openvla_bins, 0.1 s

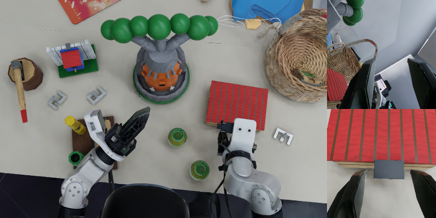R 171 58 878, 11 -50 86, 99 15 -3, 49. L -38 9 729, 68 -70 -21, -2 28 -96, 35. Camera 917, 0 -24 -97

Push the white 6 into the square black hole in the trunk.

127 128 120 137 129 128 155 125 124 137 132 104 140 106
